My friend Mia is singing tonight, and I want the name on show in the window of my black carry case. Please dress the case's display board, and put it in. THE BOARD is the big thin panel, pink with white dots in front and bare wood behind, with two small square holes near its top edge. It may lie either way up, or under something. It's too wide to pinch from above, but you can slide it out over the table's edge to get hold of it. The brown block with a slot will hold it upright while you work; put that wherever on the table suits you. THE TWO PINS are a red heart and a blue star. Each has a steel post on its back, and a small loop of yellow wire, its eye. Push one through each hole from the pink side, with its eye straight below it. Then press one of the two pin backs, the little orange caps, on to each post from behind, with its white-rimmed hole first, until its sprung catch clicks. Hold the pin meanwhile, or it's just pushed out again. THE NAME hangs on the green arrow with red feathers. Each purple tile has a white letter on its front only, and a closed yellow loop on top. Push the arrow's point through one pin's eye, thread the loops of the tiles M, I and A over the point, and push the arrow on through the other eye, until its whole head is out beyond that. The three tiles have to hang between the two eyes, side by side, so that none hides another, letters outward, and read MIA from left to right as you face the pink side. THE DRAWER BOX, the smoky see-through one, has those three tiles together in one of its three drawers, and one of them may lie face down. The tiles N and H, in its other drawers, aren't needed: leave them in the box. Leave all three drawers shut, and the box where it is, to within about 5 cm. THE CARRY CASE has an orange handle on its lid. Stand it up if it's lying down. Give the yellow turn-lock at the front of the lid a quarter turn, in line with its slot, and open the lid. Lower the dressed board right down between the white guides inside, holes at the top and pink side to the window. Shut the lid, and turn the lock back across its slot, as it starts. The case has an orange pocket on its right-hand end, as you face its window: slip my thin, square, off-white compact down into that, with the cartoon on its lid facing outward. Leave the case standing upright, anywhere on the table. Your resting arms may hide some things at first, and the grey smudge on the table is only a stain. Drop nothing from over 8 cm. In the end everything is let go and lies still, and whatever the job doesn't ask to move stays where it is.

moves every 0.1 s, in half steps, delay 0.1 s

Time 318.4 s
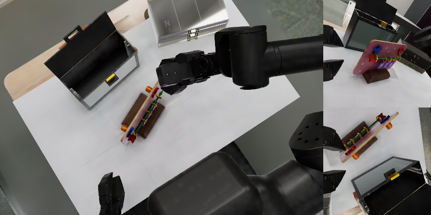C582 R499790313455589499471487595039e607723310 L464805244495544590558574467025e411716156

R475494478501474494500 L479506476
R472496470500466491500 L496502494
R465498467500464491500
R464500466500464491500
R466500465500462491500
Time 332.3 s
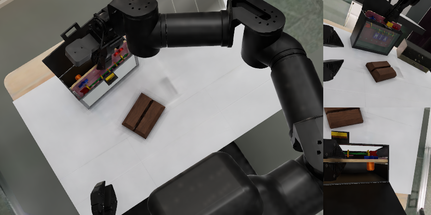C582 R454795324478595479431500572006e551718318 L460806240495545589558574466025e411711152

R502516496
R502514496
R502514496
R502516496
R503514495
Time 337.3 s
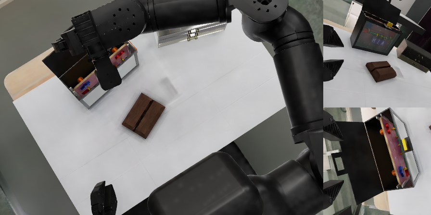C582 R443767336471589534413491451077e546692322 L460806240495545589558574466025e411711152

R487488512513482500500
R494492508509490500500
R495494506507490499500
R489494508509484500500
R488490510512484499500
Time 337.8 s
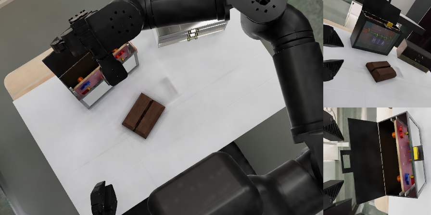C582 R440765339466586538421496438077e545690322 L460806240495545589558574466025e411711152

R490492511512486499500
R494494504506492501500
hold
hold
hold
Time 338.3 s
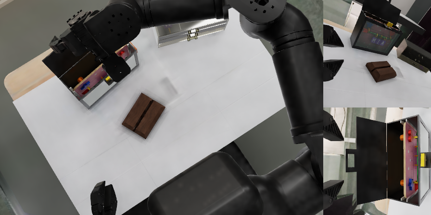C582 R439764340463584540427500432077e544688322 L460806240495545589558574466025e411711152

hold
R493512510500500500495
R488524514502500501495
R491528509500500500493
R494526504
R492520507
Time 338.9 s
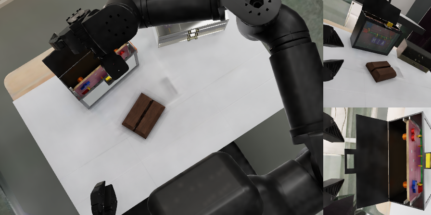C582 R437767342463583541426500432071e543689321 L460806240495545589558574466025e411711152

R494520504
R495518502
R496516503500498500500
R496514503
R496516503
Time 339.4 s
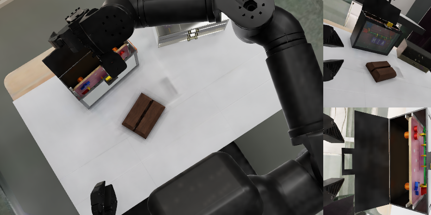C582 R436770344462583541427500432070e541691320 L460806240495545589558574466025e411711152

R496514500
R498510499501500498495
R499504497501500498495
R500504496500500500492
R499504497500500500492e502510501
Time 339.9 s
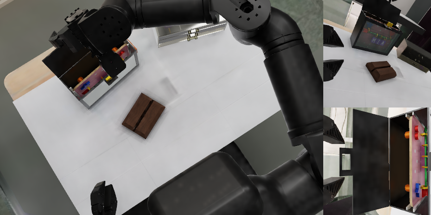C582 R435772345462583541427501432065e540692320 L460806240495545589558574466025e411711152

R499504497500500500492
R499502497497500501492
R501502498498500499492
R502502501500500500492
R502502501500500500492
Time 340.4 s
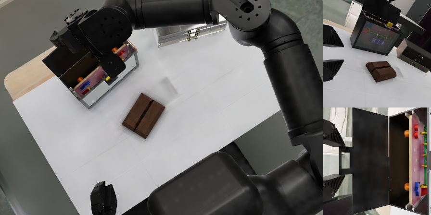C582 R435772344462583541427500432056e540693320 L460806240495545589558574466025e411711152

R502502501500500500495
R502502501500500500495
R502502501500500500506
hold
hold
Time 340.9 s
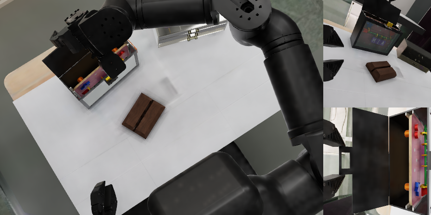C582 R435772344462583541427500432056e541693320 L460806240495545589558574466025e411711152

hold
R517494484
R535486466
R544488453502500501500
R543492450
R544502448501498503500
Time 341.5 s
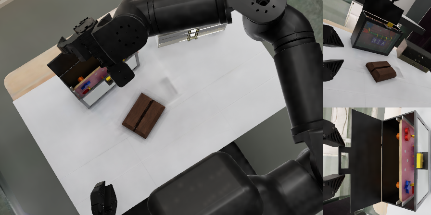C582 R441769338462582543426501432056e548693323 L460806240495545589558574466025e411711152

R544508448
R546518449
R543526450500500500500
R542534452502500501500e532538503
R542542452e531542500
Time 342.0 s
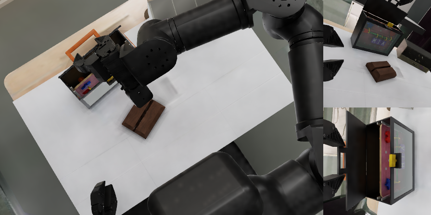C582 R451771327460580545426500432056e558697325 L460806240495545589558574466025e411711152

R540552455498498499500
R536554460
R532562463500500500500
R530564468
R525568472
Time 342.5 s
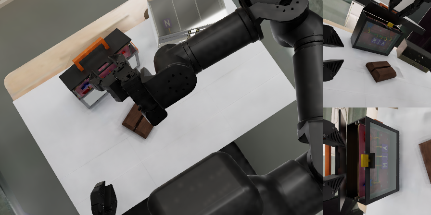C582 R459783319458578546426500432056e563706325 L460806240495545589558574466025e411711152

R520568479500500500500
R513560487
R510556489
R505538494
R504528496
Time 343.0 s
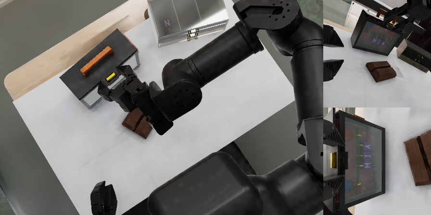C582 R462796316457578546426500432056e564713323 L460806240495545589558574466025e411711152

R502516496500500500516
R502510496500500500516
R502504496500500500513
R499500497500500500505
hold
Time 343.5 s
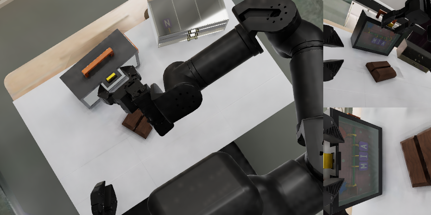C582 R463799316458578546426500432070e564715322 L460806240495545589558574466025e411711152

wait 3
R504484493491498491495
R508468488483498485495
R492454503480500483492e484464510
R490464511476500477492
R483466516474502476492
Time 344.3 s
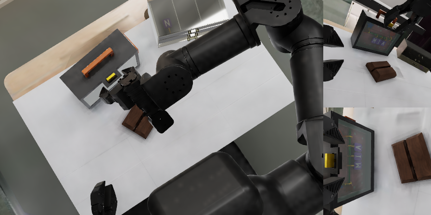C582 R465795313469589534427501432065e561709323 L460806240495545589558574466025e411711152

R482464518475502478492
R484468519476500477492
R485470517476500477492
R484474514482502482492
R488480514487502487492
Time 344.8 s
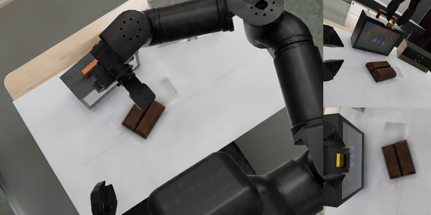C582 R463789314491599511427501431052e548701322 L460806240495545589558574466025e411711152

R493486510486500488492
R493488510487500487495
R494492508495500493500
R496496504e493506496
hold
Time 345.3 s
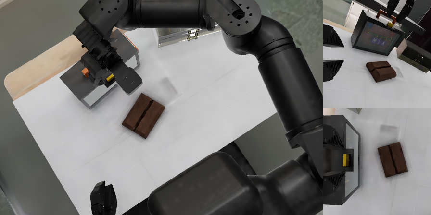C582 R462786316500600502427501431044e538700318 L460806240495545589558574466025e411711152

hold
hold
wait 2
R501510498500502500493
R503520499500502500493
R504522497498500499495
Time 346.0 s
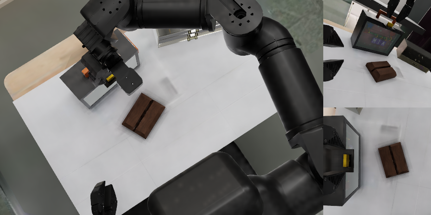C582 R462787316500600502427501432041e538701318 L460806240495545589558574466025e411711152

R503518499
R500516500
R501516498
R501516498
R499516497
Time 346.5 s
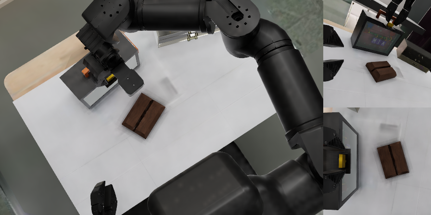C582 R463791316500600501427501432038e538703317 L460806240495545589558574466025e411711152

R499510497500502500462
R501506498500502500462
R500502500500500500471
R500502500500500500472
R500502500500500500472
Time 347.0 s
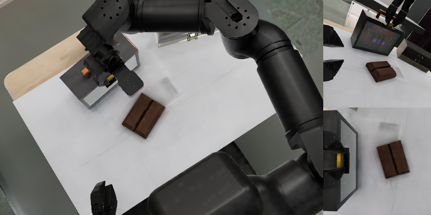C582 R462793316500600501427501432028e539704317 L460806240495545589558574466025e411711152

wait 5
R500502500500516500490
R500502500500532500490
R503502499500540500490
R503502499500540500490
R503502499500538500490
R503502499500538500490
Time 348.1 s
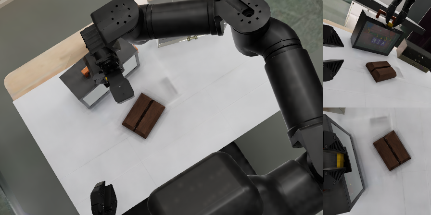C582 R462793316500600501410501456028e544706320 L460806240495545589558574466025e411711152

R503502499500540500490
R503502499500538500490
R503502499500538500490e516524499
R503502499498540499490e514524498
R501502498497540501490
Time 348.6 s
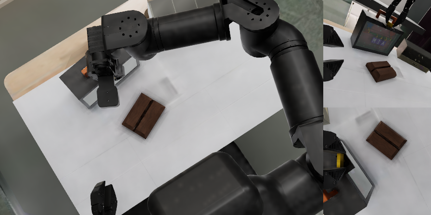C582 R463793316501600502400501491028e549709320 L460806240495545589558574466025e411711152

R501502498499538502490
R501502498500538500490
R501502498500538500490
R501502498500540500490
R502502496500540500490
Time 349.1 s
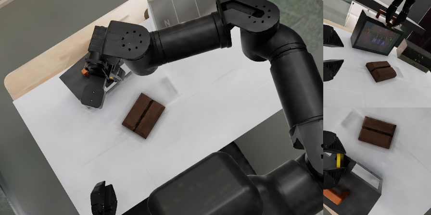C582 R463793316501600501404501526028e549713319 L460806240495545589558574466025e411711152

R501502498500538500490
R501502498498538499490
R501502498498538499490
R502502496500538500490
R502502496500540500490
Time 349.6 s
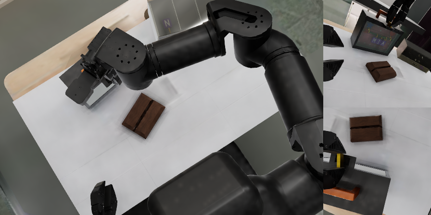C582 R463793316501600500419501558028e546716317 L460806240495545589558574466025e411711152

R501502498498540499490
R499502497498522499490
hold
hold
hold
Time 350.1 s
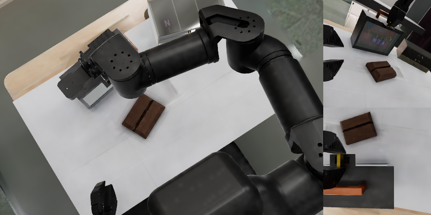C582 R463793316501600500432501574028e543718315 L460806240495545589558574466025e411711152

R501502498500500500514
R501502498500500500514
R501502498500500500512
R500500500500500500506
hold
hold
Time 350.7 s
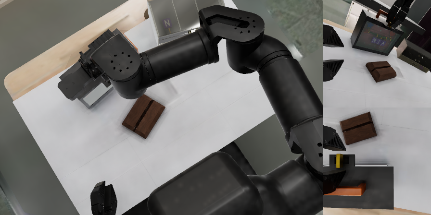C582 R463793315501600500432501574040e543718315 L460806240495545589558574466025e411711152

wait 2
R500472500
R500442500
R521438513502498501528
R546454524502496501528
R537478519500498500522
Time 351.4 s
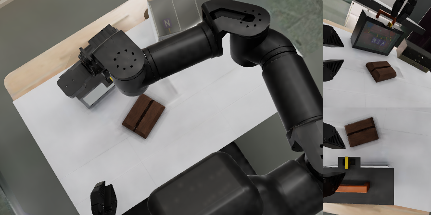C582 R466784316501600500432501573054e545713318 L460806240495545589558574466025e411711152

R541488516500498500509
R556490517500494500500
R571490529
R543492517e546480516
R542492515500496500500e545478514
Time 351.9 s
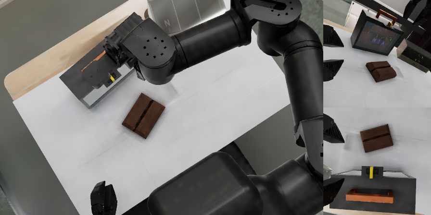C582 R479782321502600500430501571069e560711323 L460806240495545589558574466025e411711152

R554490521500492500500
R570492531
R543494517500498500500
R542492515500496500500
R556492517500494500500
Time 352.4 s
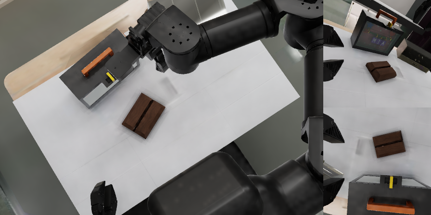C582 R492780326502600500427501568069e573707325 L460806240495545589558574466025e411711152

R571492527500496500500
R544494515
R544494515500496500500
R554492518499494502500
R565492526500496500500
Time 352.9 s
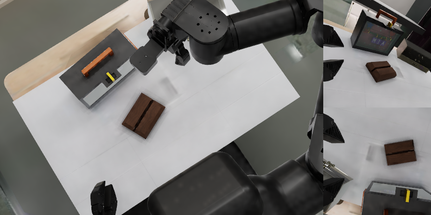C582 R505779331502600500424501565069e587705324 L460806240495545589558574466025e411711152

R543494517
R534494513
R533494510499498502500
R534494513500498500500
R527496509
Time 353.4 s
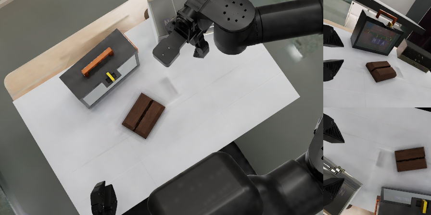C582 R516778335501600500422501563069e599702321 L460806240495545589558574466025e411711152

R519496507500498500500
R517496506
R514496507
R513496505
R513496505500498500500
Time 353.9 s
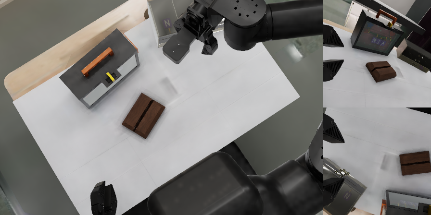C582 R521777337502600500422501562069e604701320 L460806240495545589558574466025e411711152

R513498505
R507498504
hold
hold
hold
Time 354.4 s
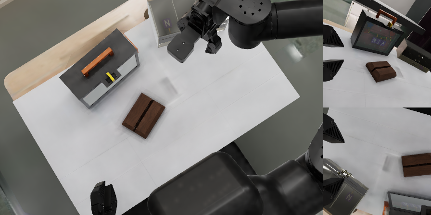C582 R523777337502600500421502561069e606700319 L460806240495545589558574466025e411711152

hold
hold
hold
hold
hold
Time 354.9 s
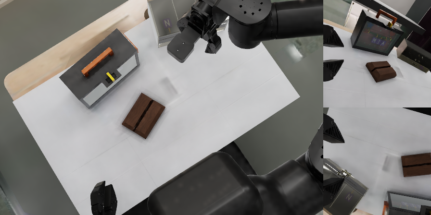C582 R523777337502600500421501561069e606700319 L460806240495545589558574466025e411711152

hold
hold
hold
hold
hold
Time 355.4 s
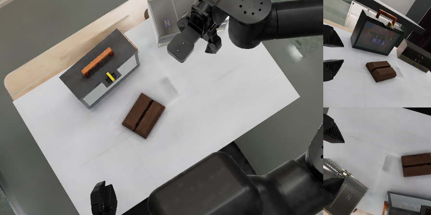C582 R523777337502600500421501561069e606700319 L460806240495545589558574466025e411711152

done
